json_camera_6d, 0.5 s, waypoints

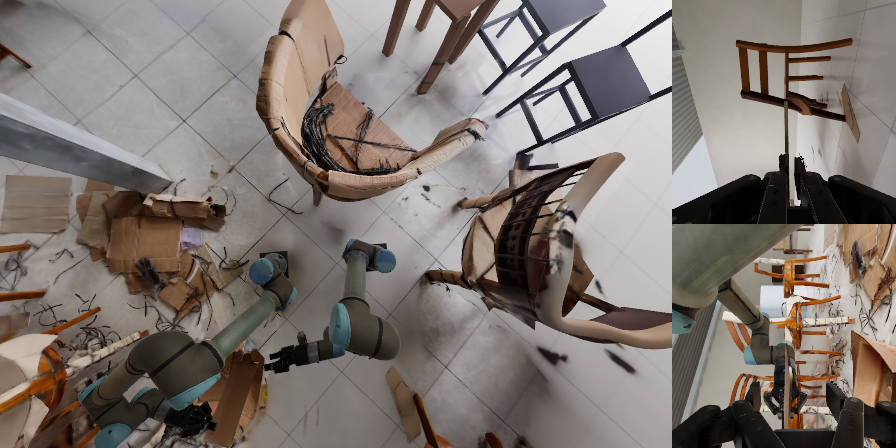R -282 581 791, -98 18 -6, -4 8 100, 65. L -495 807 758, 94 34 1, -4 8 100, 9. Camera 1323, 4 -9 -99
{"right": {"position": [-0.282, 0.581, 0.791], "rotation": [-0.184, -0.980, 0.074, -0.044, 0.083, 0.996], "gripper": 0.065}, "left": {"position": [-0.495, 0.807, 0.758], "rotation": [-0.338, 0.937, -0.085, -0.038, 0.077, 0.996], "gripper": 0.009}}

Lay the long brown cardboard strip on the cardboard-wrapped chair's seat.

{"right": {"position": [-0.342, 0.590, 0.787], "rotation": [-0.182, -0.980, 0.082, -0.040, 0.090, 0.995], "gripper": 0.065}, "left": {"position": [-0.495, 0.807, 0.758], "rotation": [-0.336, 0.938, -0.086, -0.037, 0.078, 0.996], "gripper": 0.000}}
